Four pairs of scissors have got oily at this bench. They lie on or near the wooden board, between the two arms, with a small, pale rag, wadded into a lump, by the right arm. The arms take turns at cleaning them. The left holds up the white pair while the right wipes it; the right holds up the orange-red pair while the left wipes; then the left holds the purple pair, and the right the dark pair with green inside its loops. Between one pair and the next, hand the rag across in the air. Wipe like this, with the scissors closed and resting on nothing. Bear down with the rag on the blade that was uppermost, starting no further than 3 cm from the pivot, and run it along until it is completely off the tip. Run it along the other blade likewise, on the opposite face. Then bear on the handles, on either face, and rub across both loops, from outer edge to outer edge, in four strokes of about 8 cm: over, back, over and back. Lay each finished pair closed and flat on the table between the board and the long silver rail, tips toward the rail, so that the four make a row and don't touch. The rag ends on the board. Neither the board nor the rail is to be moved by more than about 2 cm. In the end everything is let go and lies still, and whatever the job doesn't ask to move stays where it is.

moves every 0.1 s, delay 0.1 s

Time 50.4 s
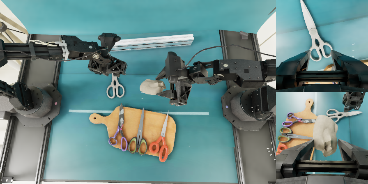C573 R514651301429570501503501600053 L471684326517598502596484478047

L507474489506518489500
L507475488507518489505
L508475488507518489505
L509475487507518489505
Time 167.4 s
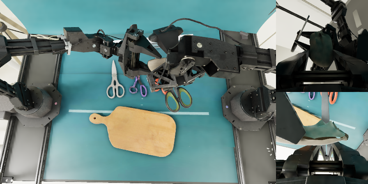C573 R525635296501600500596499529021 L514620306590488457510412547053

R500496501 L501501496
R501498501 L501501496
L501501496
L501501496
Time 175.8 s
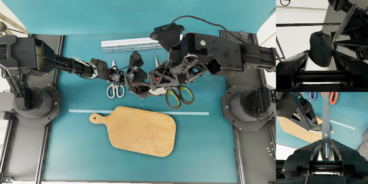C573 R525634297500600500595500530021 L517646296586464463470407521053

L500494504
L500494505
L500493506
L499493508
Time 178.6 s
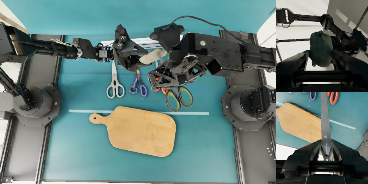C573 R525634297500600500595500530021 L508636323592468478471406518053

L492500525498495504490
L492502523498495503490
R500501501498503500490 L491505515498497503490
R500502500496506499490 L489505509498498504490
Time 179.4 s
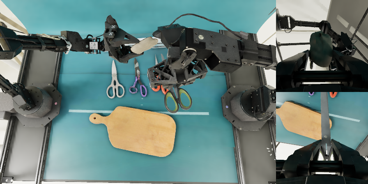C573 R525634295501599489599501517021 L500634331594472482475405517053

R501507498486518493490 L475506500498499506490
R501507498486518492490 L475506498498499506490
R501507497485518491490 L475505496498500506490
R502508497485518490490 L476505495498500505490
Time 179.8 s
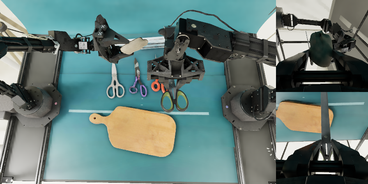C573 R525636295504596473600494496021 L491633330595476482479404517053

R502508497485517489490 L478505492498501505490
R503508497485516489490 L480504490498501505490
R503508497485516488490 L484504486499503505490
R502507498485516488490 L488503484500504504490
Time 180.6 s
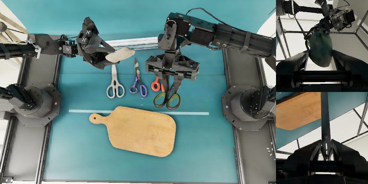C573 R525639292510579440586463466021 L481630319594481473484402514053

R503506497484514485490 L509504483500508504490
R502505497484513485490 L511502485501508504490
R502505497484513484490 L513501487501508503490
R502504496484512484490 L514501487501508503490
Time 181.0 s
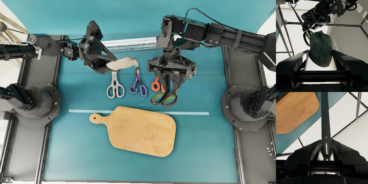C573 R526641291511566426573444461021 L483629312591484462488402513053

R502504496484512484490 L516503489501507503490
R502504497483511484490 L517504488501507504490
R502503498483511483490 L519505489501507504490
R502503498483511482490 L520506490501508504490
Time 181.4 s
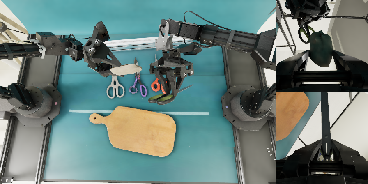C573 R526642290511550414556426463021 L487627306587486453490401511053

R502502498483510482490 L521506490501508504490
R501503498483510482490 L521506491501507504490
R501502498483509482490 L522506491501507503490
R501502499484508484490 L521506492501506503490
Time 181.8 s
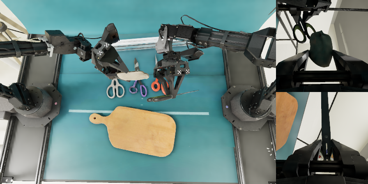C573 R526644289509532406536411473021 L492627301582489444493401508053

R502501500488506488490 L517506496501504503490
R501500500489505490490 L515506497501503503490
R501500500490504490490 L514506498501503503490
R501500500491504490490 L514506498500503503490
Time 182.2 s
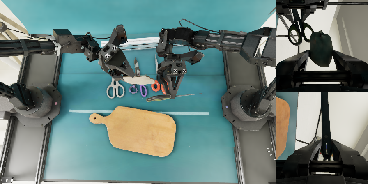C573 R526644288506520402522404482021 L497627298578492438494400505053

R502500500491504491490 L513506499500502503490
R501500501492504493490 L512506500
R501500501492503493490 L512506500500501503490
R501500501493503492490 L512507500500501503490
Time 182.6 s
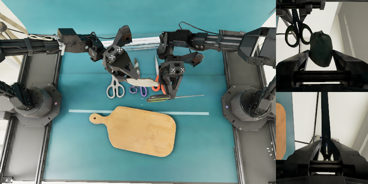C573 R526645288504512401514402488021 L499627296576493436494400504053

R501499501493503493490 L511506500
R501499502495503495490 L508506501
R501500502496502497490 L507506503
R501500502497501498490 L506506504
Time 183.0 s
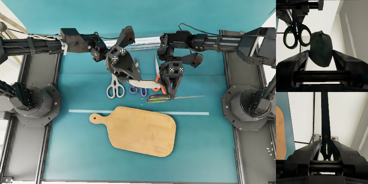C573 R526645288503508400509401492021 L501627295575494434495400503053

R501499502497501498490 L506506504
R501499501497501498490 L506506503
R501499501498501498490 L504504502
L502503501
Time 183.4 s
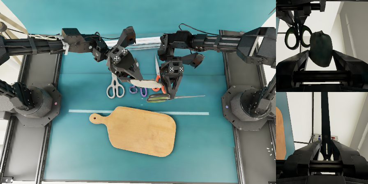C573 R526645288502506400508401494021 L502628296576495435496400503053

hold
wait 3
L500505496500501501490
L501510493500501503490
L501511486500501503490
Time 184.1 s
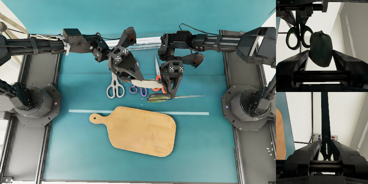C573 R526645288502506400507400494021 L502629296576495435497400504053

L500509482
L498508485
L497506489
L496503493
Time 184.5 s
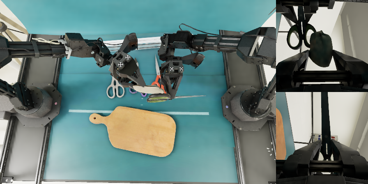C573 R526645288502506400507400494021 L503631292576497435499400505053

L496501493
L496513493500501503490
L495525493500501506490
L494538492500501510490
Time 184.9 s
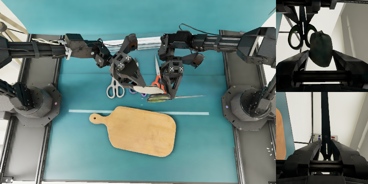C573 R526645288502506400507400494021 L503632292576497436501400505053

L493547492500502512490
L494536493501502509490
L493535494501502508490
L491537494501502509490
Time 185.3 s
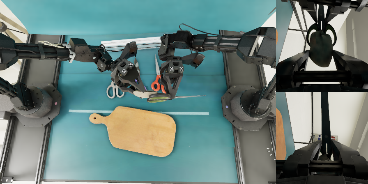C573 R526645288502506400507400494021 L503643292576505435511401505053

L491534494500501508490
L491529494500501507490
L494513495500501503490
L496501496501501500490
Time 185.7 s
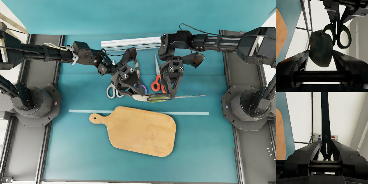C573 R526645288502506400507400494021 L502652291576510435518402506053

L499486496501501496490
L500474496501501493490
L501459496501501489490
L502449495502502487490
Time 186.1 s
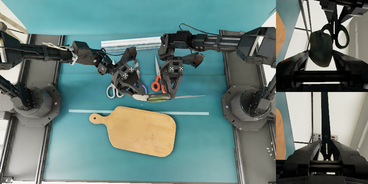C573 R526645288502506400507400494021 L502648291576508436515401506053

L501450496501501487490
L499453496501501488490
L497464496501501491490
L497472496501501493490
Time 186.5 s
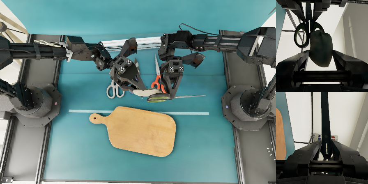C573 R526645288502506400507400494021 L503634291576499435502400505053

L497488496501501497490
L497499495500501499490
L497514495500501503490
L497527495500501507490
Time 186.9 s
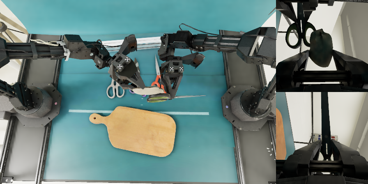C573 R526645288502506400507400494021 L503631291576497435499400505053

L495541495500501510490
L494548495500502512490
L494536495500502509490
L493535496501501508490
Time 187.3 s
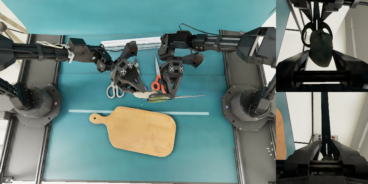C573 R526645288502506400507400494021 L503641290576503435509401505053

L491537496501501509490
L491534496500501509490
L492528496500501507490
L494513497500501503490
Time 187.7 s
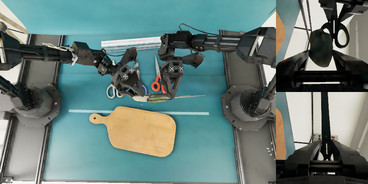C573 R526645288502506400507400494021 L502651290575510435517402505053

L496501497501501500490
L498486497501501496490
L500474497501501493490
L501459497501501489490
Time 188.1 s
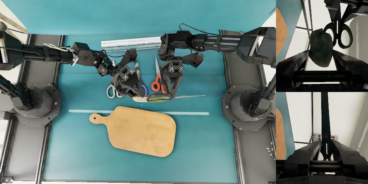C573 R526645288502506400507400494021 L502651290575510435518402505053

L502451496501501487490
L500451496501501487490
L499454496501501488490
L498465497501501491490
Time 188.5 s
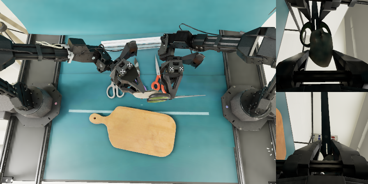C573 R526645288502506400507400495021 L503637290576500435505400505053

L498474496501501494490
L497488501501501497490
L497496507501501499490
L497499506
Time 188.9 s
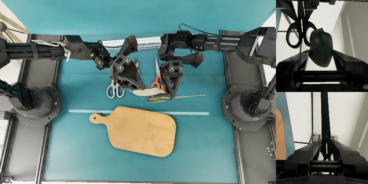C573 R526645288502506400507400495021 L503631290576497435500400505053

L498500510
L498502512
L499503513
L499502513
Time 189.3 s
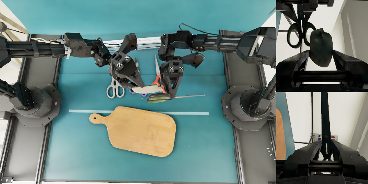C573 R526645288502506400507400494021 L502631292575497434499400504053

L499502512500499501490
L498502511
L499503511
L499502508
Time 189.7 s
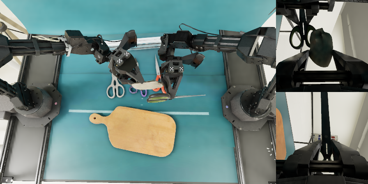C573 R526645288502506400507400494021 L502631295575497434500400504053

L499501505
L499501503
L499501502
L499501502
L499501502
L499500503
L499500502
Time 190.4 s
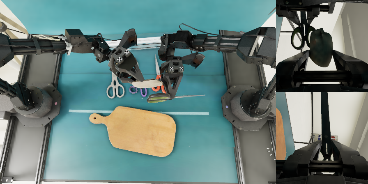C573 R526645288502506400507400494021 L502632297575497434500400504053

hold
hold
hold
R505503503503502503490 L497500499501498499490
R509505506507504506490 L495500499503495497490
